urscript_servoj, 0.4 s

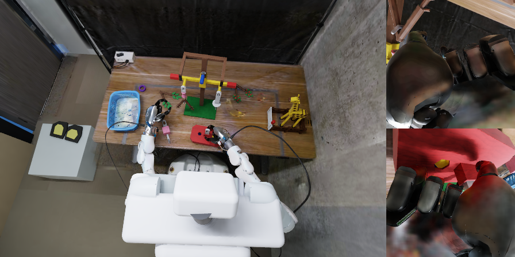R joints -84 -38 -19 -134 -33 -21 5, 380 -29 67, 11 65 -75, -99 17 0, 33, tips -29 -139 240, -27 -181 240, -7 -144 142, 13 -145 137, 32 -150 128. L joints 74 -6 -21 -101 39 -36 -6, 520 219 171, 62 -73 -29, 78 56 28, 35, tips -34 147 232, -35 192 233, -12 152 144, 5 158 133, 24 163 123. Camera -47 28 1254, 36 2 -93, 6 -100 0
servoj([-1.4691, -0.6661, -0.3258, -2.3442, -0.5759, -0.3653, 0.0824]) # right
rq_move(166) # right
set_thumb([-0.029, -0.139, 0.240]) # right
set_index([-0.027, -0.181, 0.240]) # right
set_middle([-0.007, -0.144, 0.142]) # right
set_ring([0.013, -0.145, 0.137]) # right
set_little([0.032, -0.150, 0.128]) # right
servoj([1.2869, -0.1124, -0.3710, -1.7581, 0.6822, -0.6299, -0.1081]) # left
rq_move(161) # left
set_thumb([-0.034, 0.147, 0.232]) # left
set_index([-0.035, 0.192, 0.233]) # left
set_middle([-0.012, 0.152, 0.144]) # left
set_ring([0.005, 0.158, 0.133]) # left
set_little([0.024, 0.163, 0.123]) # left

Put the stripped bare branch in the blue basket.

servoj([-1.5257, -0.7041, -0.2241, -2.4190, -0.5270, -0.3733, 0.1207]) # right
rq_move(150) # right
set_thumb([-0.029, -0.138, 0.240]) # right
set_index([-0.027, -0.182, 0.241]) # right
servoj([1.2997, -0.1161, -0.2612, -1.7351, 0.7508, -0.5904, 0.0019]) # left
rq_move(162) # left
